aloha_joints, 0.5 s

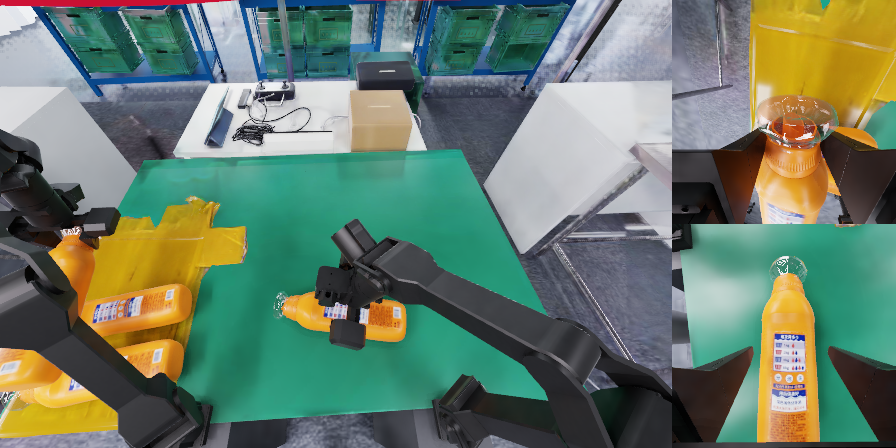R joints 37 80 50 -41 -17 -41, 201 -32 86, 7 42 -90, 99 -15 0, 86. L joints 36 120 120 -88 -11 24, 309 513 165, -9 17 -98, 19 -96 -19, 48. Camera 5 -26 641, 59 -1 -80, -2 -100 0
[0.620, 2.096, 2.087, -1.531, -0.195, 0.422, 0.56, 0.653, 1.401, 0.878, -0.717, -0.298, -0.709, 1.00]

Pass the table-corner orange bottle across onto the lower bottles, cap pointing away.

[0.618, 2.080, 1.938, -1.410, -0.201, 0.420, 0.05, 0.668, 1.430, 0.852, -0.659, -0.292, -0.694, 1.00]
